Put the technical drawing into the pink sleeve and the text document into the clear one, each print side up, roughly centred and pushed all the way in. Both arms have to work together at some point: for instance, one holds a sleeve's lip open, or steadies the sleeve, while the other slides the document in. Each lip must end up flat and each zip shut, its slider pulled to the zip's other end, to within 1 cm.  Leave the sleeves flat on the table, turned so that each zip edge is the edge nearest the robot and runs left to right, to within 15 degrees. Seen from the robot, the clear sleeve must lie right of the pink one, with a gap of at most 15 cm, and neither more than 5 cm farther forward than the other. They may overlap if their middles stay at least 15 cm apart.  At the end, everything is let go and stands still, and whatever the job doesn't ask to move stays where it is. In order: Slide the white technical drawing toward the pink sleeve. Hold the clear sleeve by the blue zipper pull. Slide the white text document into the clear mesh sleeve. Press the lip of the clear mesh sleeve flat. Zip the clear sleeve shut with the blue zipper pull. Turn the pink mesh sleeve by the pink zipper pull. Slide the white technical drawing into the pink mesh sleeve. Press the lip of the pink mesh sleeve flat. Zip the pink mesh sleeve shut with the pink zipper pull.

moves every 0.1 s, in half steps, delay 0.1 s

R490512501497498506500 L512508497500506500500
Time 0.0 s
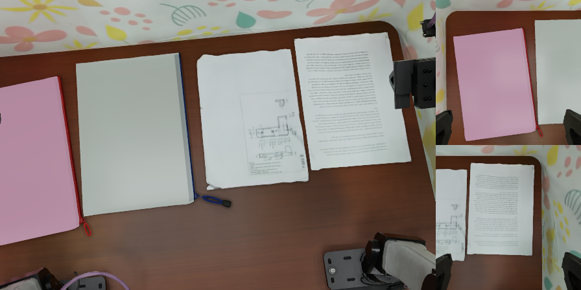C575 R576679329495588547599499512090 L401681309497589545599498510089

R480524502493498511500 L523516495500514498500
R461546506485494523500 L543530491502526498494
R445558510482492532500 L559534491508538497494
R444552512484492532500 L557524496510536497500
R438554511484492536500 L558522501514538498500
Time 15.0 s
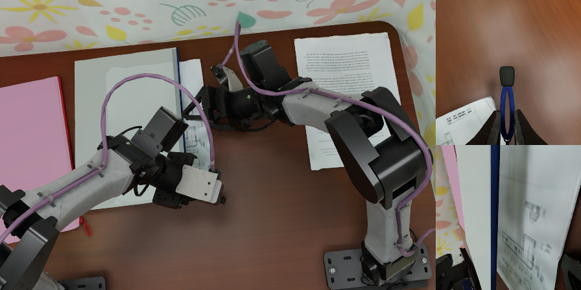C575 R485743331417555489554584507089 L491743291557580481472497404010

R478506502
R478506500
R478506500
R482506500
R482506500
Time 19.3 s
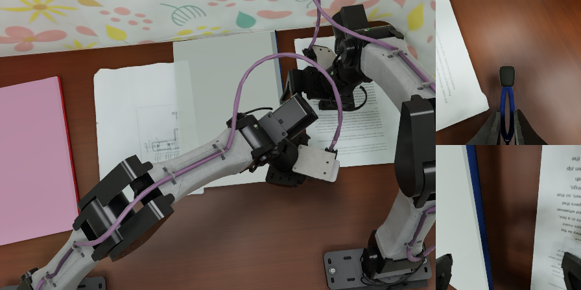C575 R541743339459591491591542505089 L545745302558579482471499404010

R594478525513494477500 L525538495
R594480527513494477500 L519534494
R594484525511494477500 L515528496
R594488523509494477500 L511524493
R594492523509494477500 L509520493
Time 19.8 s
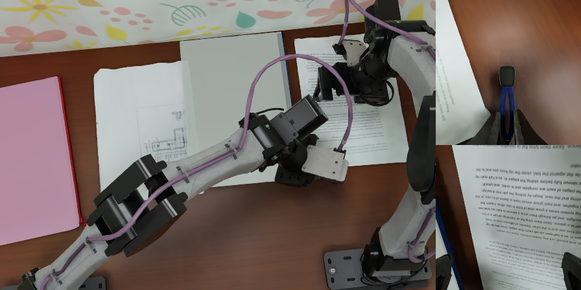C575 R561744343475597495597525506089 L548749302557580481471498404010

R588492520506494479500 L509518493
R580488521508494481500 L509518493
R566486522508494485500 L509518493
R546482517507494489500 L507516495
R538482516507496491500 L504508498
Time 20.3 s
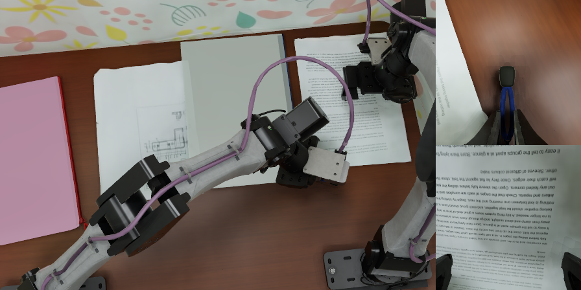C575 R574746344486599495599514507089 L549751301556581481471497404010

R534482516507496493500 L504500502
R534482518507498495500 L504498502
R532482520509498495500
R528480519509498495500
R524480519508498497500
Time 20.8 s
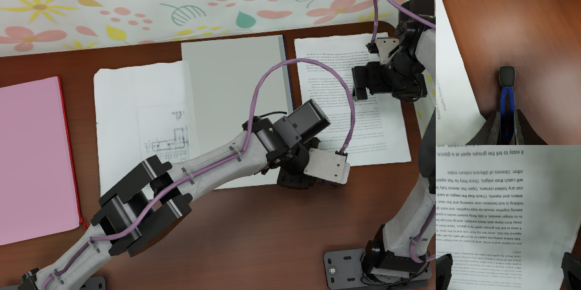C575 R580747345491600495599509508089 L549752301556581481472497404010

R526480521508498497500
R522480521508498497500
R518480520508498499500
R512478517508498499500
R510478517510498501500
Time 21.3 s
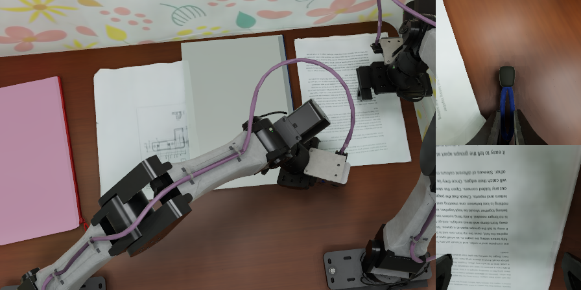C575 R582747345494600495599506508089 L549752301556581481472497404010

R508478517510498501500
R508478517510500501500
R506478517508500501500
R502480514508500501500
R499484510
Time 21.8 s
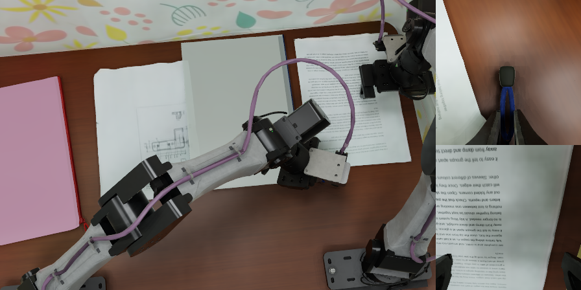C575 R584746347495600497599506509089 L549752301556581481472497404010

R498490502
R498490502
R498492500
R498494500
hold
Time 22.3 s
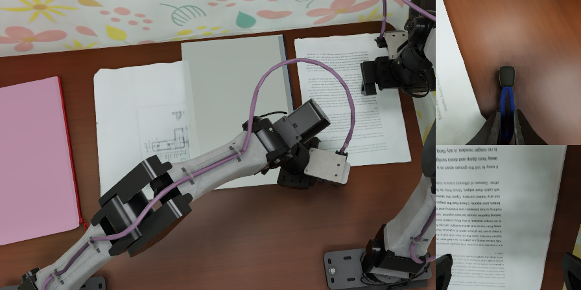C575 R584744348494600499599506509089 L549751301556581481472497404010

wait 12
R500508498 L500502500
R498514498 L500506500
R498526498 L500510500
R498534498 L500514500
R498532500 L498512500
R500534502 L496512500
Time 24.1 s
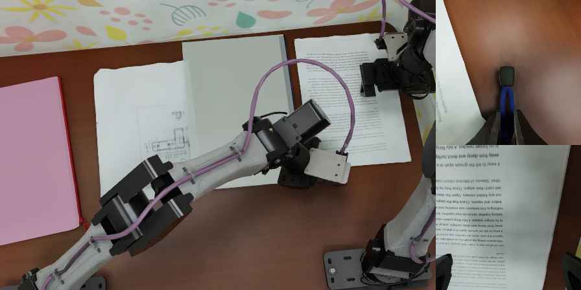C575 R583746347494600499599506509089 L550752302557580481472498404010

R500536502 L494512497
R498538500 L494512497
R498540500 L494512495
R498542500 L494510497
R498542498 L494510497
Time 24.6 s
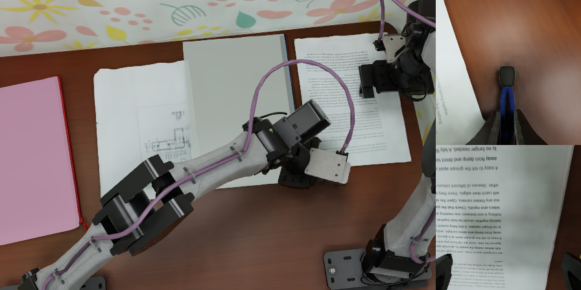C575 R584748347494600500599506509089 L550753302557580482472498404010

R498538498 L494510497
R498534498 L494510495
R498530498 L494508495
R498528496 L494506497
R499526494 L494506497
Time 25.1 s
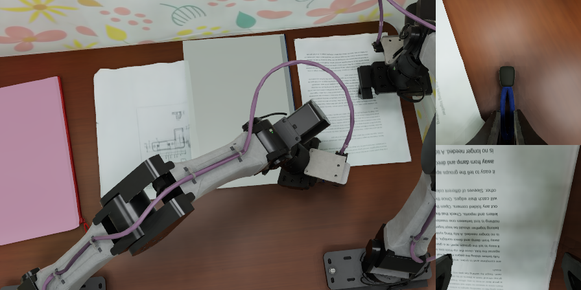C575 R584750348494600501599506509089 L550753302557580481471498404010

R499526494 L496504498
R499526494 L496504498
R499522494 L496504498
R498512498 L496504500
R500506502 L496504498
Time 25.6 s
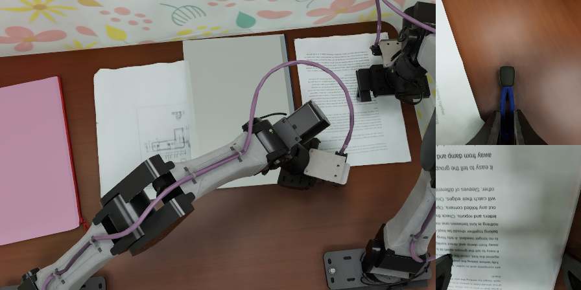C575 R583753347494600499599506509089 L550753302557580481471498404010

R500506502 L496504498
R500506500 L496504498
R500506502 L496504498
R500506502 L496502498
R500506502 L496502498
R500506502 L496502498
R500506502 L496502500
R500506500 L496502498
R500506502 L496502498
R500506502 L496502498
R500506500 L496502500
R500506502 L496502500
R500506502 L496502500
R500506502
R500506502
R500506500
R496504502
R492504501
R484504500
R478504500
R470502497500500502500
R460502496
R448500494499498506500
R439500491497498510500
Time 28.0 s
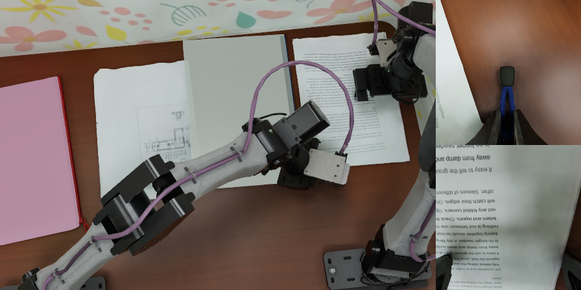C575 R582753347496600499600504509089 L550753302557580481471498404010

R433498490497500512500
R431498488496500514500
R431498486496502514500
R431498484496502514500
R430498482496502516500
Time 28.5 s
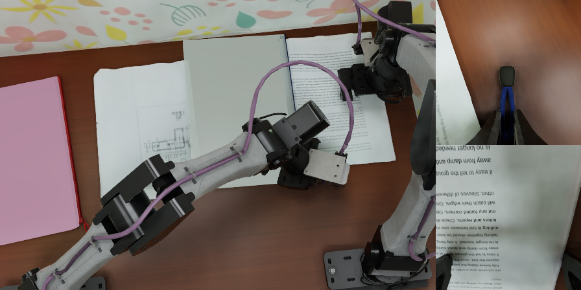C575 R573753348496600499599504510089 L550753302557580481471498404010

R430498482496502516500
R430498482496502516500
R430498482496500516500
R430498482496500516500
R430498482496500516500
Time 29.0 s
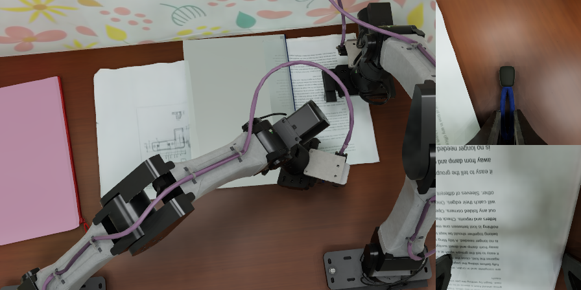C575 R564753347493600500599507510089 L550753302557580481471498404010

R428498482494502515500
R428498482494502515500
R429498484494502513500
R431500484495502511500
R433500484497502510500
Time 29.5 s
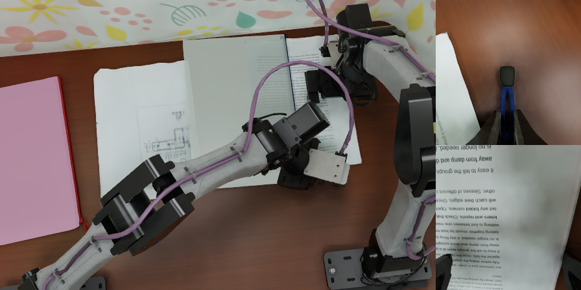C575 R556752346490599499599510510089 L550753302557580481471498404010

R435500487497502510500
R437500487497502508500
R439500489497502508500
R437500491497502508500
R425500489497500508500
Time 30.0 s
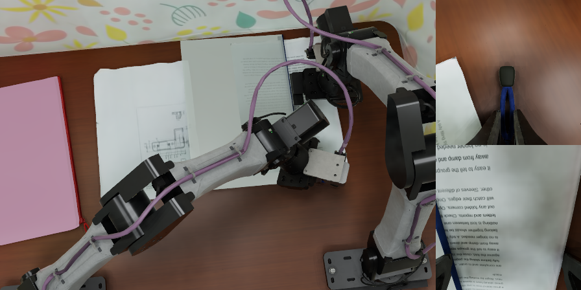C575 R548752344490600499599510509089 L549753302557580481473496404010

R419498491496498514500
R415496490496496518500 L506502499504506498490
R425484489494496534500 L508502499506508497490
R431474490493496545500 L512502499509508495490
R445462492493494562500 L514502500509508495490
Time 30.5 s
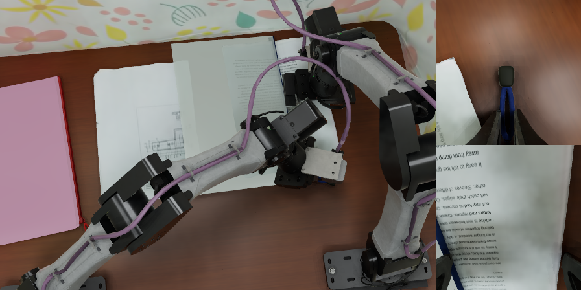C575 R545752344491600499599509507089 L548753302555581480475493403010

R455452493492494574500 L514502500509508493490
R480454496494492574500 L514502498507506495490
R500456498496494568500 L514502498505504494490
R503460494497492564500 L512502499502502496490
R499466490497490562500 L510502501
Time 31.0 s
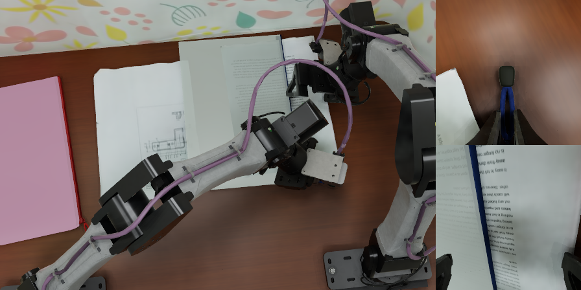C575 R544746345455589496589545504089 L548753301555581480471496404010

R493472487495490562500 L508502503
R493470491497490562500 L506500505
R494464495499492562500 L506500505
R494466497499492562500 L504500504
R494472495500494556500 L504500504
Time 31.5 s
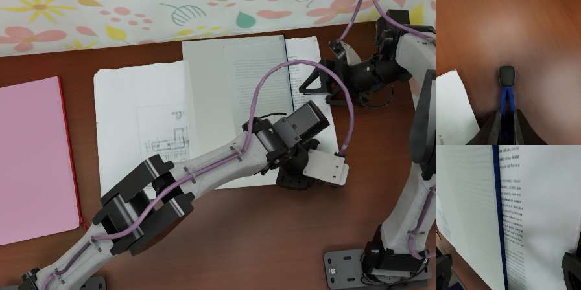C575 R547744345425565493565576502089 L549753301556581480470497405010

R494478495501494548500 L504500504
R493488493502494532500 L502500504
R491496493502494520500 L502500502
R491502493501494510500
R492506495500496504500
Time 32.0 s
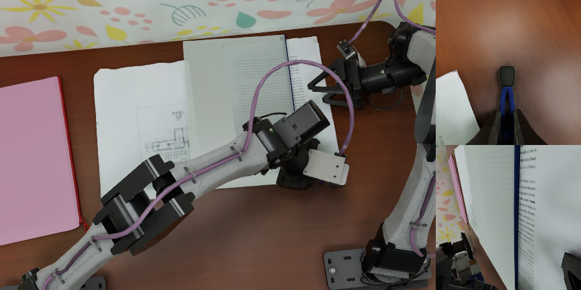C575 R548742345413549493549587503089 L549753301556581480470497405010

R494510495
R496510496
R496510496
R496510496
R496510496
R496510496
R496510496
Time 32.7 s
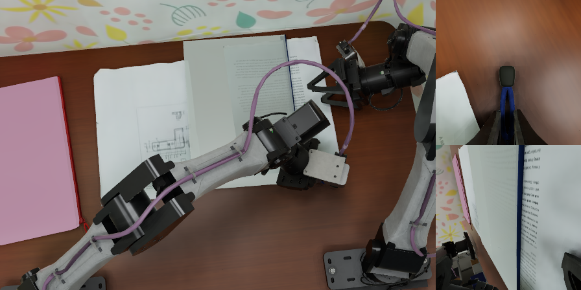C575 R548742345412547493547588503089 L549753301556580480470497405010

R498510496
R498510496
R498510496
R498506496500496496500
R498502496500496496500
R496498496502496486500
R492492495500496478500
R489490495502496462500
R485488494506496450500
